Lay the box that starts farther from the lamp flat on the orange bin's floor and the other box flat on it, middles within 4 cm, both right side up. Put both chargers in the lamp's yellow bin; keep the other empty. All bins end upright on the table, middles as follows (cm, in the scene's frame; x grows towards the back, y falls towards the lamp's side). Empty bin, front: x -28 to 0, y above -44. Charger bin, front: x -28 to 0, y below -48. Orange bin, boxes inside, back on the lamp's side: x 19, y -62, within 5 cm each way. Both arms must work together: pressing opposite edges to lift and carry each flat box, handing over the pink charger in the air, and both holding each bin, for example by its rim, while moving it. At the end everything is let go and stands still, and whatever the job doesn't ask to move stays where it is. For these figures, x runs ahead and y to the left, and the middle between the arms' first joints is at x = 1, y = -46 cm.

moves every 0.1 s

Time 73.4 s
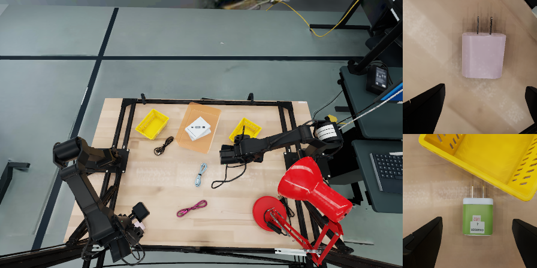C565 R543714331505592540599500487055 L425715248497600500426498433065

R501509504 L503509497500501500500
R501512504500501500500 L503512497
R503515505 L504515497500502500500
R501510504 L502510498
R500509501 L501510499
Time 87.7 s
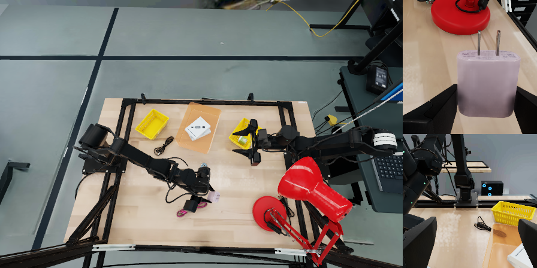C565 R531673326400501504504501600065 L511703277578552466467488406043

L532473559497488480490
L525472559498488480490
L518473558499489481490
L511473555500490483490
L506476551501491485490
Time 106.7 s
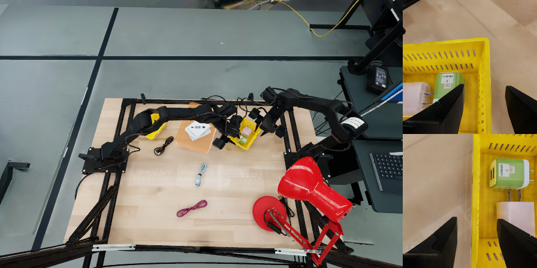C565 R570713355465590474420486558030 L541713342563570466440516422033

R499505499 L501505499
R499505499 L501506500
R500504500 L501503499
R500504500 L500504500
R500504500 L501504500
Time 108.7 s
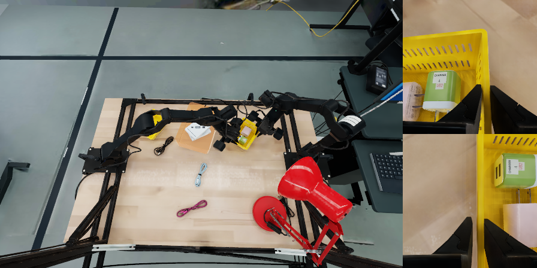C565 R570718354465590474420486559006 L542718342563570466439516422007

hold
R499494498 L499495498
R498488496 L498490495
R498491497 L499491497
R497495493 L498495493
R496497489 L496497490
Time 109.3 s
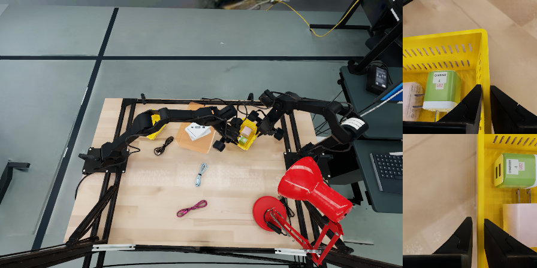C565 R569715352466590474420486559006 L541715339563570465439516422007

R495496487 L494496486
R494496486 L495496486
R494496486 L495496487
R496497489 L496497490
R495498489 L495499490
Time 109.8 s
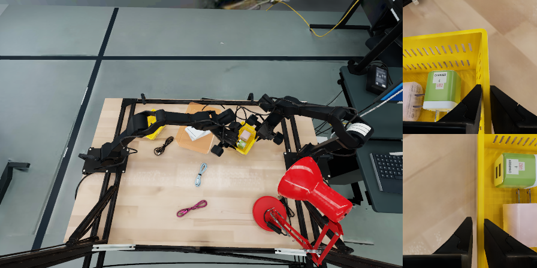C565 R566713346466590474420487559006 L538713333562570465439516422007

R494499488 L495500488
R494500487 L494501487
R494500487499500501494 L495500486
R494499487 L495500487
R495500486 L495500486
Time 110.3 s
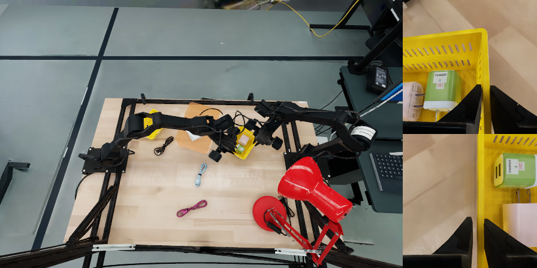C565 R564713339466590474420487559006 L536713326563570466439516422006

R494500486 L494500486
R494500486 L494500486
R496499492 L497500492
R496499492 L497500492
R495499490 L496499489
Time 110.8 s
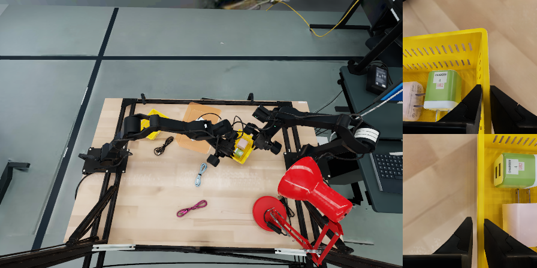C565 R562713334466590474420487559006 L534713321563570466439516422006

R494500486 L495500486
R494500486 L494500487499499500495
R494499487 L494500487
R494499487 L495499486
R495500486 L495499487
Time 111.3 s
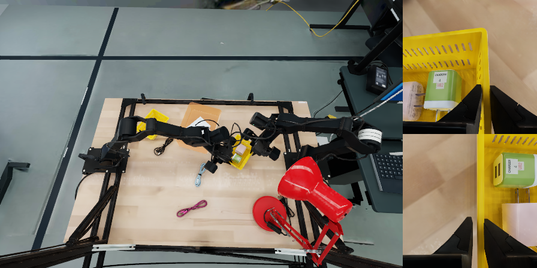C565 R559713327466590474420486559006 L531713314563570466440516422006

R494500486 L495500487
R496500492 L497500492
R496500492 L496500492
R495500489 L496499489
R494500486499499500494 L495500486
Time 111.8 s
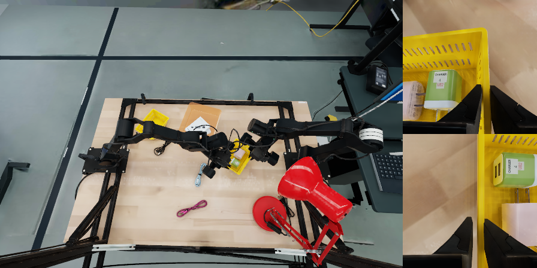C565 R557713321466590474420487559006 L529714308563570466440516422006

R494499486 L495500486
R494499487 L494500487
R494500486 L494499487
R494500487 L495500487
R494500487 L495500487
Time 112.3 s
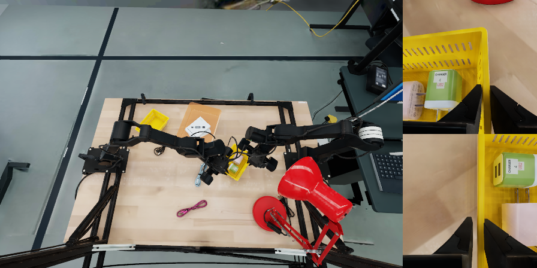C565 R554713314466590474420487559006 L526714302563570466440516422006

R496499492 L497500492
R496501492 L496501491
R495502489 L496501489
R494503486 L495503486
R494502487 L495502487
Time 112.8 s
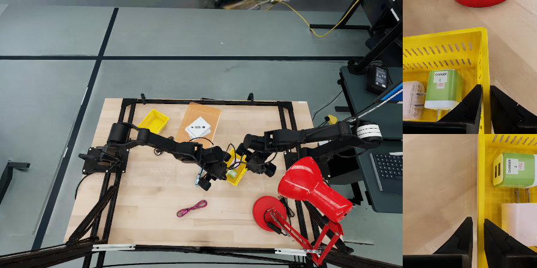C565 R552714308466590474420487558006 L524714296563570466440516422006

R494502487 L495502487
R494502487 L495502486
R495502489 L496502489
R496506492 L497506492
R497511494499500501494 L497510494
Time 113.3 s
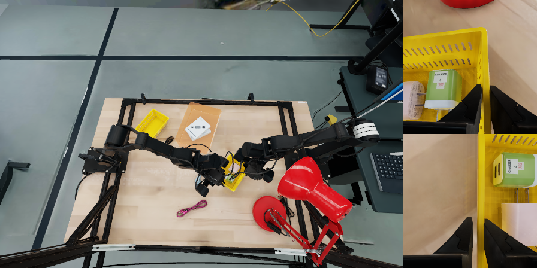C565 R550716303466590474420487558006 L522717290563570467440516422006

R498510496 L498509496
R499505498 L500505497
R500503499 L500503499
R500502500500500500516 L500501500499500501517
R500502501500500499516 L500501500499500501517
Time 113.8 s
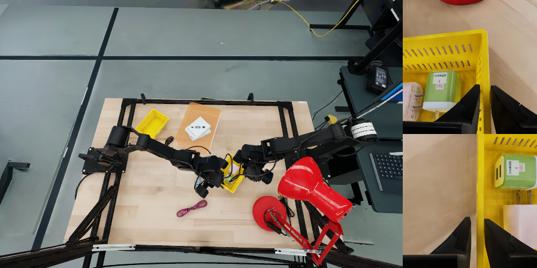C565 R549718302465590473420486558014 L522718289563570466440516422015

R500501501500501499513 L501500500500500500513
hold
hold
hold
hold
R501495501 L498494501
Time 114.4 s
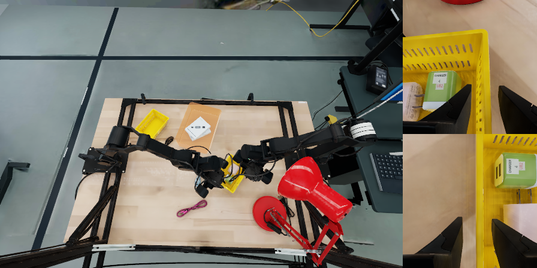C565 R549718302466590474420487559021 L522718290563570466440516422022

R502488501 L497489502
R502484501 L496486501
R501489501 L497491502
R501490501500500501508 L497490501500500500508
R501487501500500501508 L497488501500500500508
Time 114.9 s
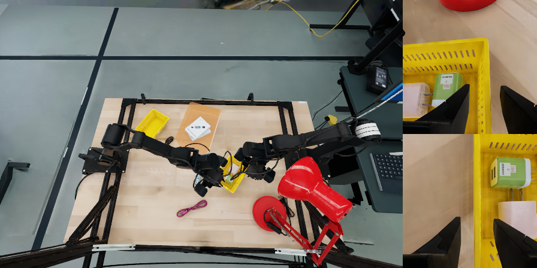C565 R550712303465590474421487559026 L520713290563570467440516421027

R501485501500500500505 L497485501500500500505
R502485501 L497486501
R502486501 L497487502
R501486501 L498487501
R500485500 L499486500
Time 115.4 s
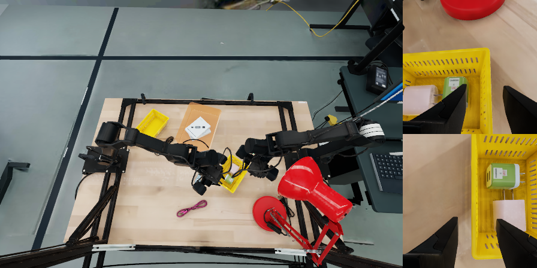C565 R551705303466590474421487559029 L519706291563570467440516421029

R500484500 L499485500
R500484500 L499485500
R500487500 L499487500
R500493500 L500492500
R500497500 L500497500
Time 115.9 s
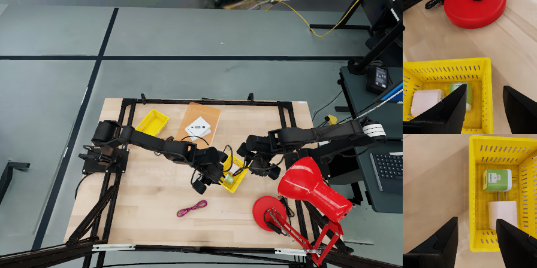C565 R551699303465590474421487559029 L519700291563570467441516421029

hold
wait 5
L496500510500499501500
L484501535501495504500
L466504565502490508500
L447508584502486511500
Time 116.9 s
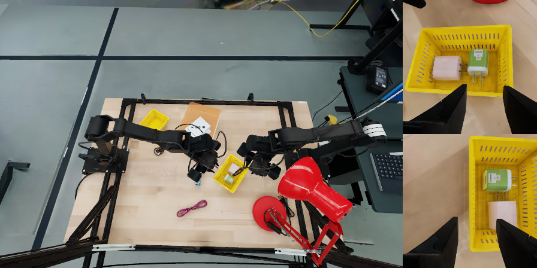C565 R551699303465590474421487559029 L510700308561575474447513416029

L431511586501484512500
L422513576500484512500
L423515558499485511500
L435514538498488509500
L459509520498493505500
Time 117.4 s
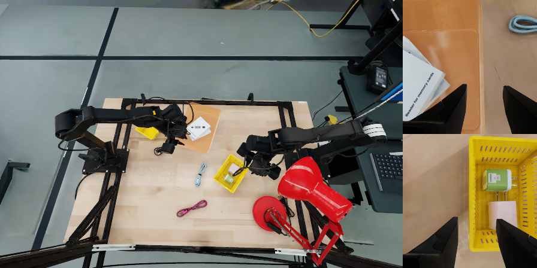C565 R551699303465590474421487559029 L475705338551585486468504405029

L483504507499498502500
L497501501
hold
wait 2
R496499503500501500500
R487496511499506500500
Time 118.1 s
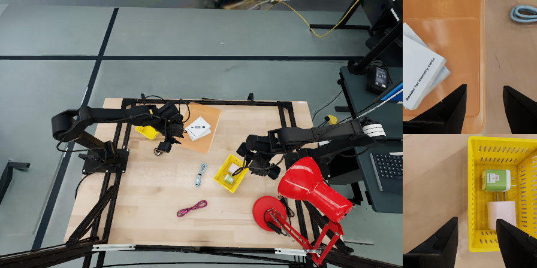C565 R550699304465590474421487560029 L473705339551585486468503405029

R474492523499514499500
R463489536498521498500
R455489549496526498500
R452491563496530498500
R453495575495533498500
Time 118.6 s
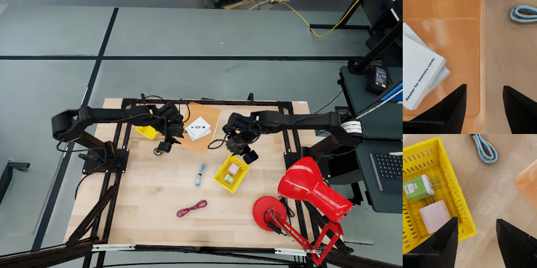C565 R528695327460590486452493588029 L473705339551585486468503405029

R457499586495534499500
R465504594495534499500
R476509597495534499500
R486512593495532500500
R495515586495528500500
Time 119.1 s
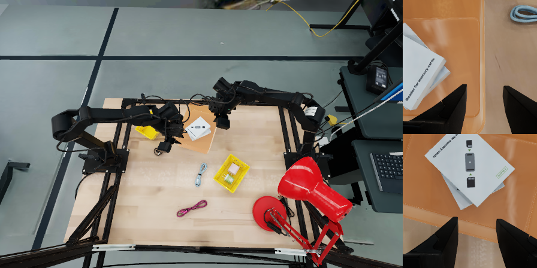C565 R513699373458591503509501600029 L473705339551585486468503405029

R501515573496523500500
R505513555498518500500
R504507532499511501500
R501503512499504500500
R499500502
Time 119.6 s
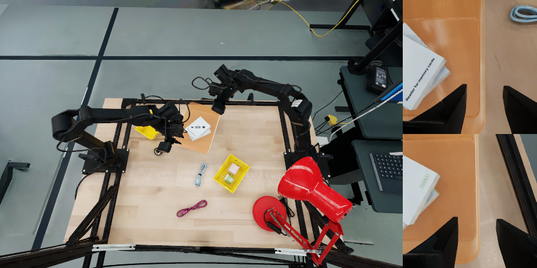C565 R514704392459591509531504595029 L473705339551585486468503405029

hold
hold
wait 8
R499504501 L501504500
R498508502 L501508499
R497510501 L502510500500499500500
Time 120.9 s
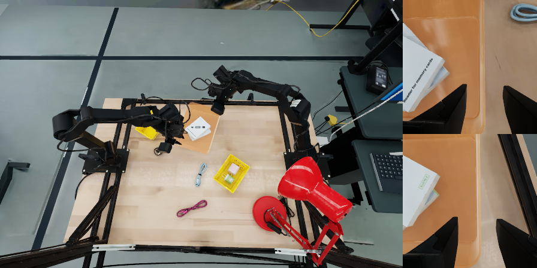C565 R513706393460591509530504595029 L473707339551585486468504405029

R498508500 L501507500
R499506500500499500500 L502506500
R499507500 L502506500
R499507501 L502507500
R498507501 L501506500
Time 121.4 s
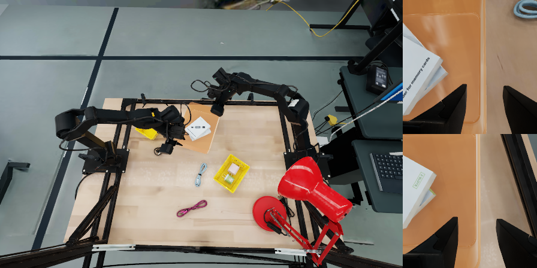C565 R513709393460591508530504595029 L474710339551585486469504405029

R498506500 L501506500
R499505500 L501505500
R499505500 L501505500
R499505500 L501505500
R499504500 L500504500
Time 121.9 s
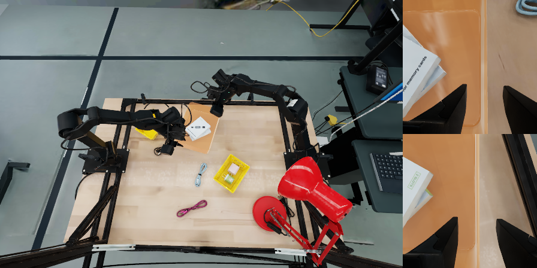C565 R513712393460591508530504595029 L475713339551585486469504405029

R499504500 L501503500
R499504500 L501503500
R499504500 L501505500
R499504499 L501505500
R499505500 L501505500
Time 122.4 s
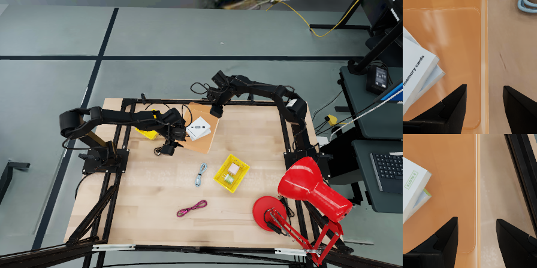C565 R512713393459591508529504595029 L475715339551585486469504405029

R500504500 L500505500
R500504500 L500504500
R500504500 L500504499
R499502500500500501471 L501502500500499500471
R500501500500500500471 L500501500500499500471
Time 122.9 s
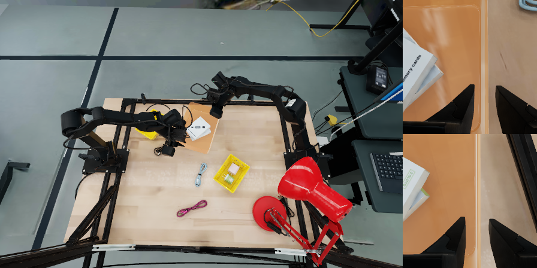C565 R512715393459591508529504596010 L475716338551585487469504405010

R500500500500500500483 L500500500500500500483
hold
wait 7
R501495500 L501494500
R502489500 L501489500
R505486499 L504486499
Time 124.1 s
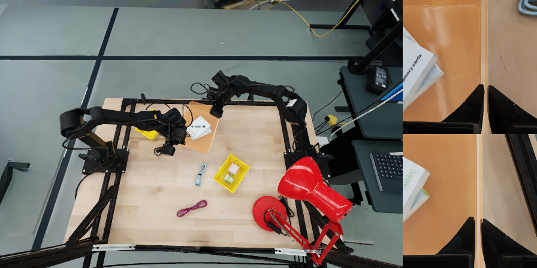C565 R512713393459591508529504595003 L476713338551585487469503405003

R507487499 L506486500
R508487499 L507487499
R505492500 L504492499
R508496499 L507496499
R512498499 L512497499
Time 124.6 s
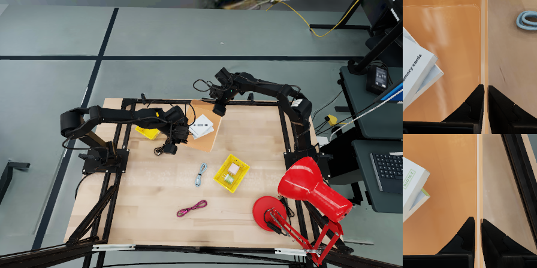C565 R516708392459591508530504595003 L479709338551585486469503405003

R515498499 L515497499
R515498499 L515497498
R515498499 L514497499
R514497499 L514497498
R511498499 L512497499
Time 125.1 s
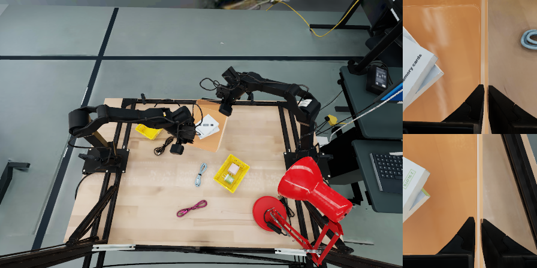C565 R523707392459591508529505595003 L487708338551585487469504405003

R512500499 L512499499
R514500499 L513500499
R515500499 L514499499
R515500498 L515499498
R515501499 L515499498
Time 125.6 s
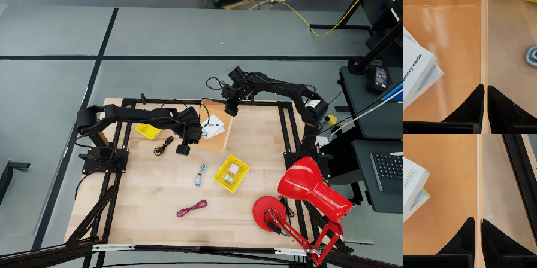C565 R530707391459591508529505595003 L493708337551585487469504405003

R515501499 L514500498
R514500498 L514500499
R515500499 L514500499
R515500499500500499498 L515499499
R515501498 L514499499
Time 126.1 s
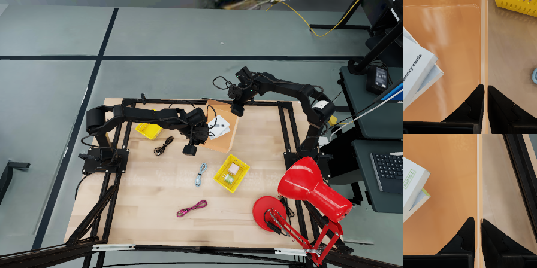C565 R538707391459591508530505595003 L501708337551585487469504405003

R515501499 L514500498
R515501499 L515500498
R515500499 L515500498
R515501499 L514499499499500499498
R515501498 L514500498
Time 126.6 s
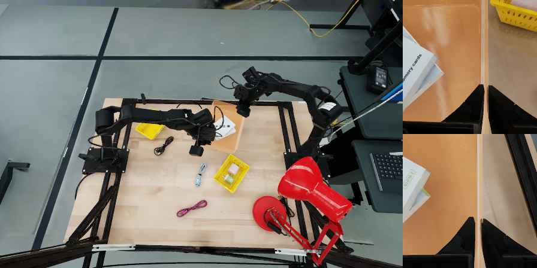C565 R545707390459591508530505595003 L508708336551585486469504405003

R515500498 L514500499
R515501499 L515500499
R515502499 L514501499
R515502499 L514501498
R515502499501501500498 L514501498
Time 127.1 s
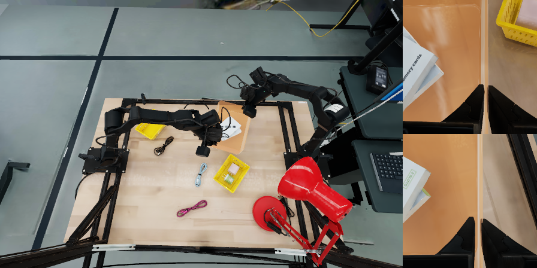C565 R552708390459591508530505595003 L515708336551585486469504405003

R515503498 L514502498
R515502499 L514501499
R514502499 L515501499
R508501500 L509500499
R507504500 L507504499
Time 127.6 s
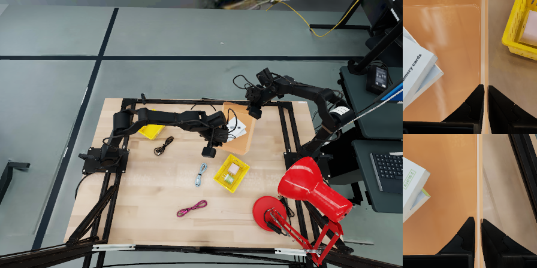C565 R558709389459591509530504595003 L521710335551585486469504405003

R509508500 L509507500
R511511499 L511510498
R510510499 L511510499
R508507500 L507507499
R504508500 L504508500
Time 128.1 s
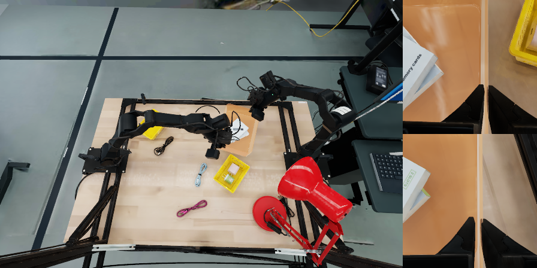C565 R563713389459591509530504595003 L525714335551585486469504405003

R502510501 L502510500
R501508501 L500509500
R500504500 L500505500
R500502500500500499520 L500502499500501500520
R500501500499500499520 L499501499500501500520
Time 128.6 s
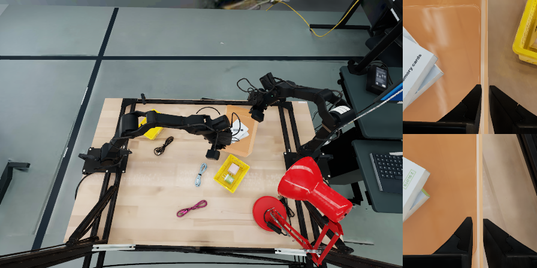C565 R563715389459591509530504595013 L526716335551585486469504405013

R500501500499500500515 L499501500500500500515
hold
hold
hold
hold
R501494500 L499494500
